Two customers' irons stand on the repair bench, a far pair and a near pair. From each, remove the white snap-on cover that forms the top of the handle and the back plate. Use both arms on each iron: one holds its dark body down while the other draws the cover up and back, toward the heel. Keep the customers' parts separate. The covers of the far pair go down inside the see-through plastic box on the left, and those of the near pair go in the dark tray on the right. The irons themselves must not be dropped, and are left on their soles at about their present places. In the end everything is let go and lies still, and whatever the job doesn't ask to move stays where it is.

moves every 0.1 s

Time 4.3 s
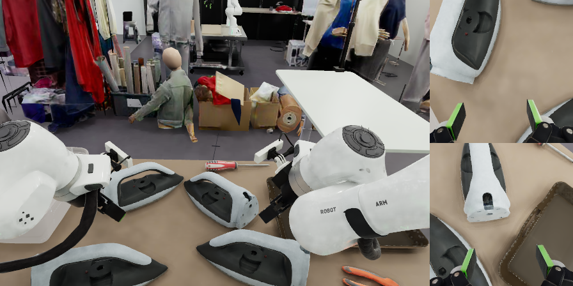C530 R543630393480586547574482565088e596518274 L440632390519586546583511445088e392519269

R500491500 L500491500
R500482500 L500482500
R489471495499495501500 L497468492499504500500
R478467490498491502500 L495462484498508499500
R456478482497483504460 L490472467497517497466
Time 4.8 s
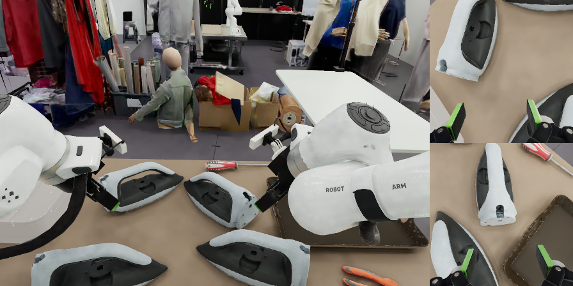C530 R536619390474586544567484572086e600518269 L439619386524587543578510438087e383522258

R444491477497477504460 L486487455496524497466
R434500474496474505461 L482498447494527496469
R434499477496474505471 L482496447494528496478
R434497477495473506481 L483495449494528497487
R434499476495473505490 L484498452495526498500
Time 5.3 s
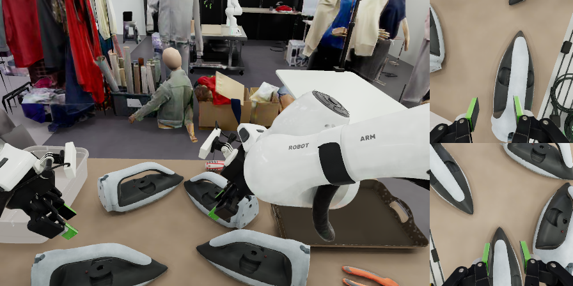C530 R502617376451585519526493596045e599518279 L430617359544588517538499408054e360533240

R434501477495474505500 L489499468497517499500
R433502477495474504500 L494498482498510499500
R437507478495475503500 L499500494500504500500
R441511480495476503500 L500500498
R457512486496483502500
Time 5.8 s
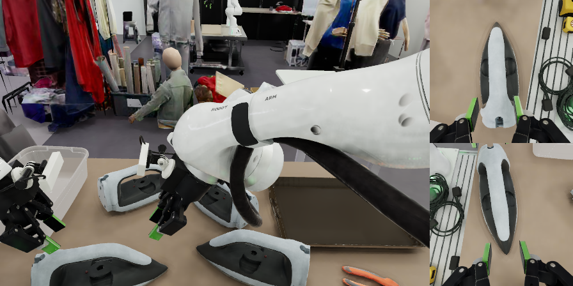C530 R470621363445583488481502598045e581521291 L428617352546588509526497403054e355538235

R472509492497490501500
R489502496499495501500
R496498498
hold
hold
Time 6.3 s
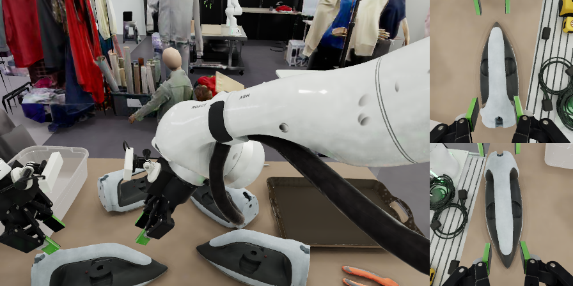C530 R465622361445582483474503597045e575523293 L428616352546588510526497403054e355538235

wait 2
R497505499 L502503500
R494510498 L503506501
R488520497 L507514502
R483526497 L510520504
R480528497 L512521504
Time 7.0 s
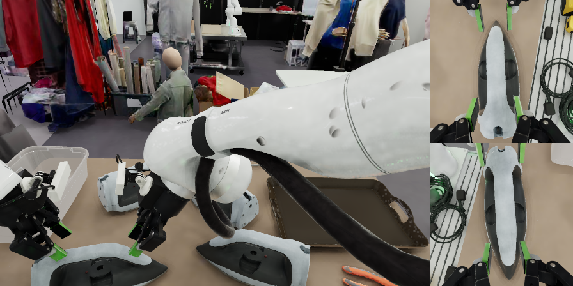C530 R461629360445582482474504596045e571525295 L430622353546588510526497403054e355537238

R481526497 L511518503
R484520497 L506511502
R487517497 L504508502
R491512499 L502503502499500500460
R493509500 L501502501499501500460
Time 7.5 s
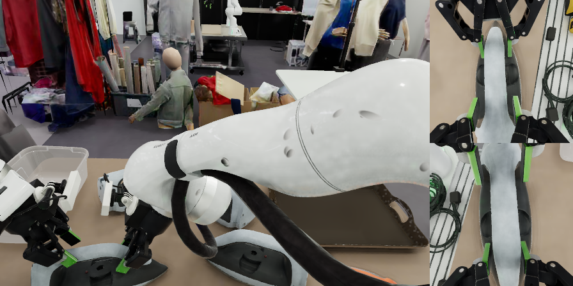C530 R454641357445582482474504596045e562530298 L434627353546588509526497403047e356534243

R495505500 L500500501500501500460
R496505500 L500500501500500500460
R498506500 L500500500500500500467
R499506500 L500500500500500500467
R501507500 L500500500500500500467
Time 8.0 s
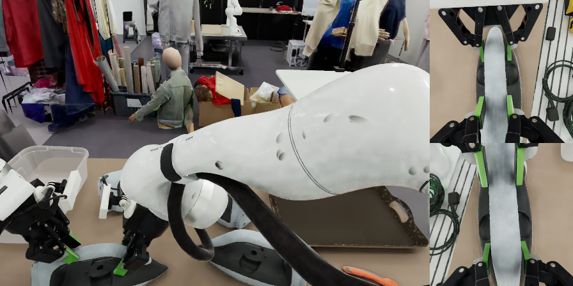C530 R452642357445582482474503597045e561530298 L434627353546588509525497403034e356534244

R502509499
R503511499
R503512498
R504513498
R504514497
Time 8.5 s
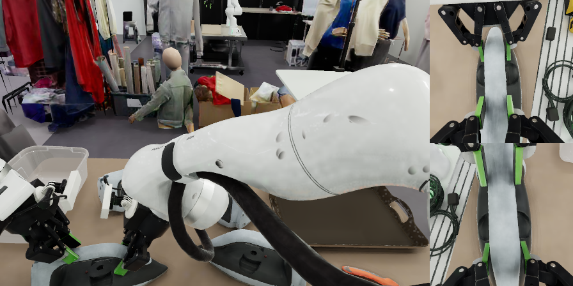C530 R452642358444581483474503597045e561530298 L434627353546588509525497403034e356534244

R504514497
R504514497
R504514498
R504514498
R504514498
R504514498
R504514497
R504514498
R504514498 L500498500
R504514497 L500496500
R504514498 L499495500
R504514498 L498494500
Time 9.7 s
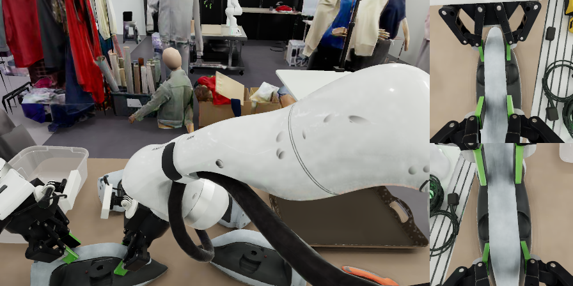C530 R452642358444581483474503597045e561530298 L434627353546588509525497403034e356534243

R504514498 L496492499
R504514498 L494491498
R504514498 L492489498
R504514498 L493489498
R504514498 L495488499
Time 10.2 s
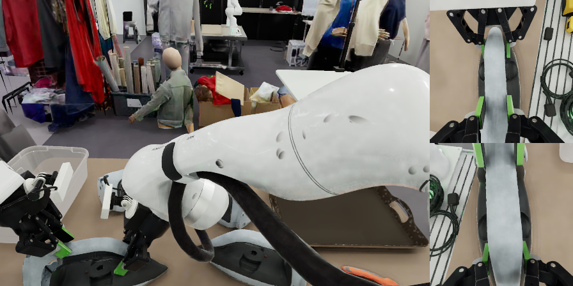C530 R452642358444581483474503597045e561530298 L431623353547588509526497403034e356536240

R504514498 L495489499
R504514498 L497495499
R504514498 L499499499
R504514498 L500501499
R504514498
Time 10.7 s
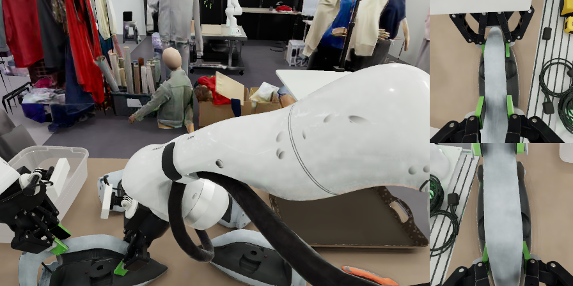C530 R452642358444581483474503597045e561530298 L430620353547588509525496403034e355537238

R504514498
R504514498
R504514498
R504514498
R504514498
R504514498
R504514498
R503511498 L499497500
R502508498 L498494500
R498497498500500498511 L496488499
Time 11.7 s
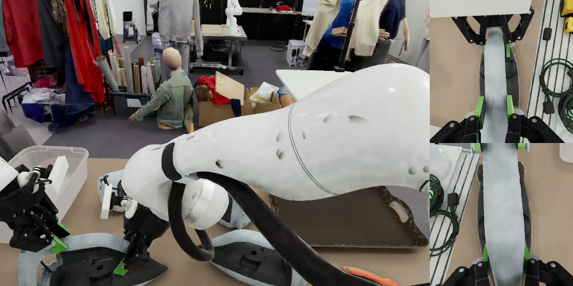C530 R452642357444581483474503597047e561530298 L430618353547588510526497403034e355538237

R495486499500500498511 L494485499
R489466499500500499508 L493482499
R487452498 L493482498
R486448497 L493482498
R486450497 L493482498
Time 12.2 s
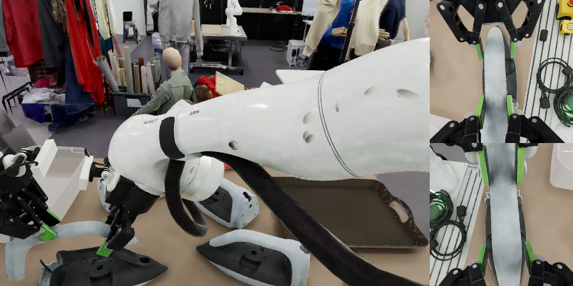C530 R447624356444581483474503597056e565528296 L427610352547588510526497403034e354540234

R488455499 L494482499
R491459499 L496481499
R495471500500500499460 L497483499
R496479500500500499460 L499486499
R499490501500501499460 L500492499
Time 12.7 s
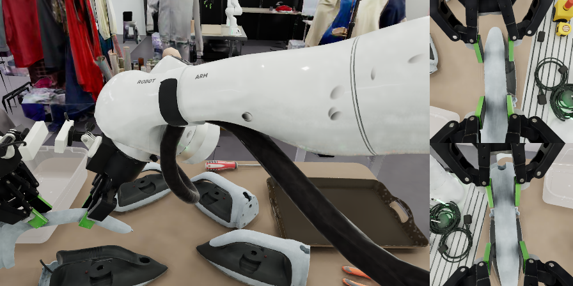C530 R442605356445582482474503597038e568526294 L425601352546588510526497403034e354541232

R500495501500501499460 L500496500
R501499500500500499467
R501500499500500500470
R501500499500500500470
R501500499500500500470
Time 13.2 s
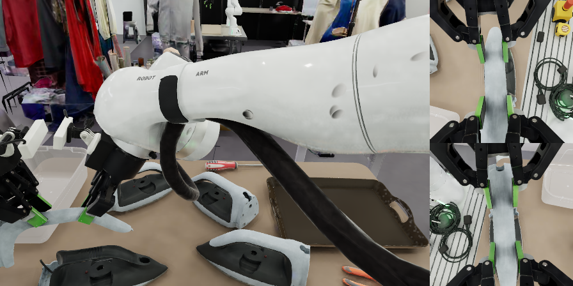C530 R442604356445582483475503597030e568526294 L425600352546588509526497403034e354541232

L500499500500500500514
L500500500500500500512
L497494500500500500512
L494490499500500500506
R503499502 L489479496
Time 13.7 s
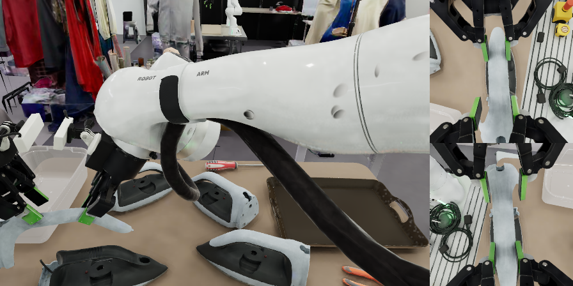C530 R442604356445582483475503597030e569526294 L424597352547588510526497403046e354541231

R506500503 L485472495
R520501508 L486474495
R531501512500501500490 L491481496
R548500519500502500490 L500492498
R555499521500502500490 L504496500
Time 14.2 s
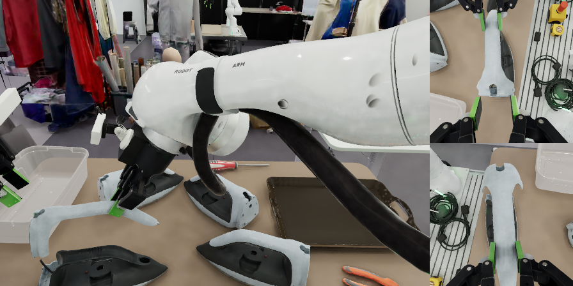C530 R457604363445582484477503597030e576523293 L419587351546588510526497403046e354542231

R560500523500503500490 L517505503500503500500
R561500524 L529510507500506499500
R560501523501502500490 L544518512500508498500
R560500524500502500490 L550520514501509498500
R560500523500502500490 L552522514501509498500
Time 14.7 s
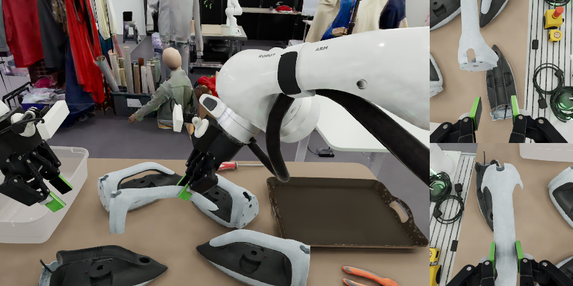C530 R490604377444582488482502598030e590520289 L438594356549587505513498401046e355535243

R560500523500502500490 L551521514501509498500
R560500524501503500490 L550520515501510497500
R560500523 L551520515501510497500
R560500524500502500490 L552520514501509498500
R560500525500502500490 L552520514501509498500
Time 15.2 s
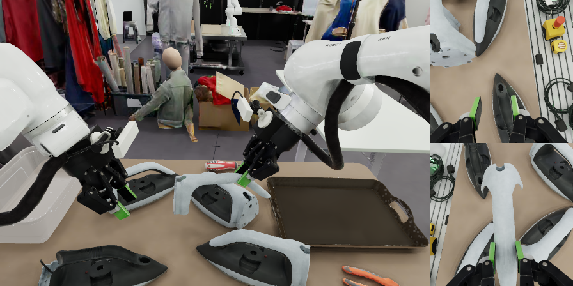C530 R519605389443582491486502599030e598519287 L462604362552585498497500400046e363525264

R559499525500502499490 L551520514501509497500
R558499524500502499490 L550521515500510497500
R559499526500503500490 L551521515500510498500
R560501526 L552520515500509498500
R559500526500502500490 L551520515501509497500
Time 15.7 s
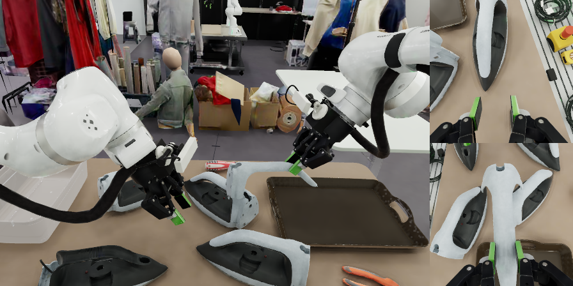C530 R555604403443582495492501600030e600520291 L491616370554583490478502402046e390521285

R558499527500503500490 L550520513500509497500
R558500527 L541516512500508498500
R559500526500502500490 L533512510500506498500
R556506526 L515505505500503498500
R552512524500502500490 L505501501
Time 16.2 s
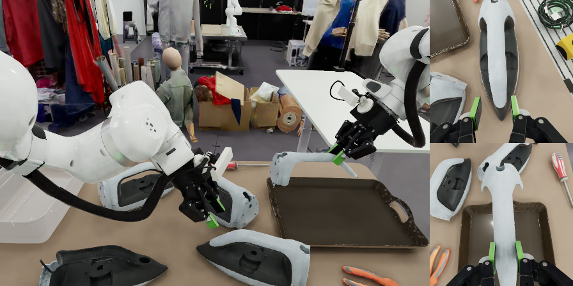C530 R583605415443582498497500600030e597523303 L508622375555582485469503405046e412524291

R547524522
R544532521500501500490
R534541517 L500501498
R527544514
R516541509
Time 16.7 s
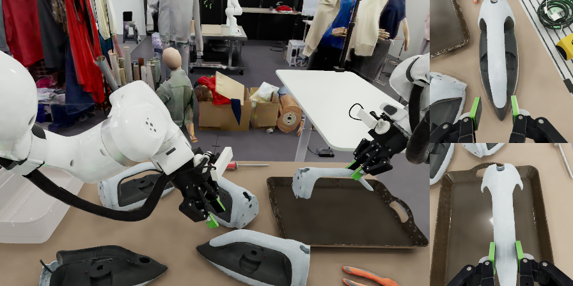C530 R604624424443582499499501600030e595532321 L508622375555582484468503405046e412524291

R511536508500501500490
R504525504
R500519502
R499510501501500501524
R500505502501500501524
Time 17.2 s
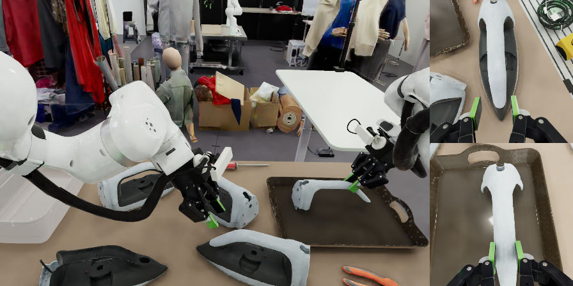C530 R607636426443582499499500600030e595537327 L508622375555582484468503405046e412524291

R501502501500500500524
R500501501500500500515
R500502501500500500506
hold
hold
R500492501
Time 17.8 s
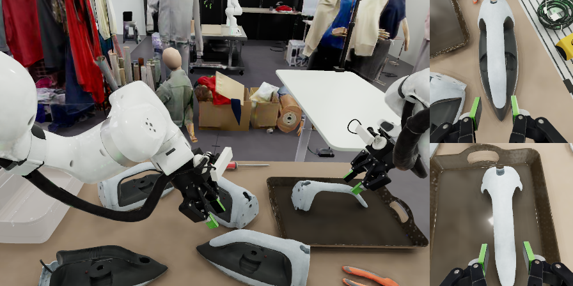C530 R607636426443582500499500600054e595536326 L508622375555582484468503405046e412524291

R500483501
R497465497
R496455493499501499500
R482463479499503498500
R468478467499505497500
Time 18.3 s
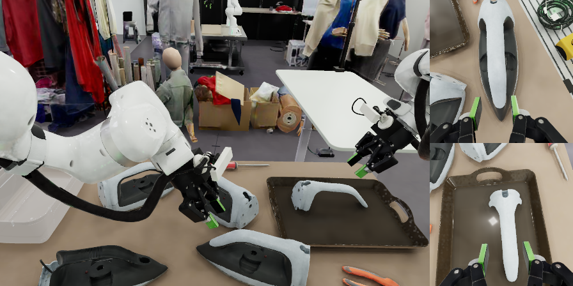C530 R602619421443582501502500600054e598529314 L508622375555582484468503405046e412524291

R455496455500506495500
R453499451501507495500
R452499448501508495500
R453500449501508495500
R453500450501507495500
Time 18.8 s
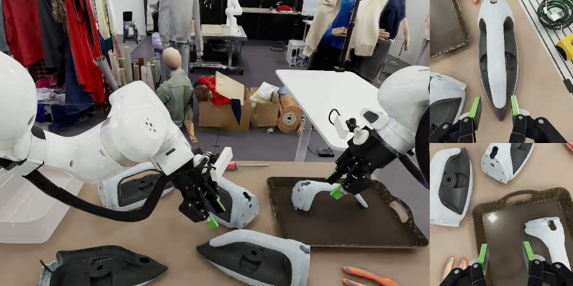C530 R576617396450586508515499599054e608519278 L508622375555582484468503405046e412524291

R453501451500508495500
R454500451500508495500
R453500451500508494500
R455500453500508495500
R457500456500507495500
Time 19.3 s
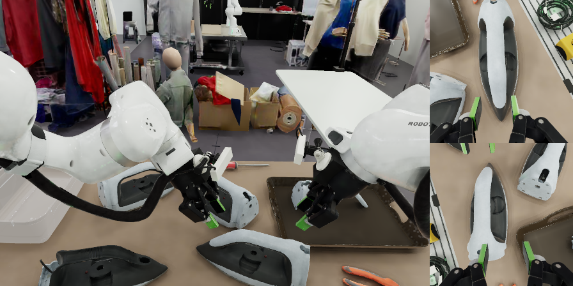C530 R551617370459590514528498596054e614522255 L508622375555582484468503405046e412524291

R470499469500505497500
R481499480500504497500
R493500493
R498500498
R502500501
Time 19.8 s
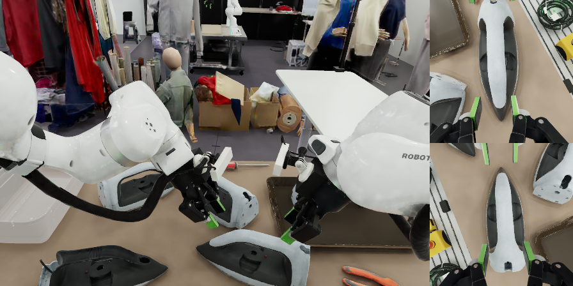C530 R543617362462591515532497595054e614524248 L508622375555582484468503405046e412524291

hold
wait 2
R499503501 L503504499
R498506502 L506509498
R494514503 L512519498
R491520505 L517526498
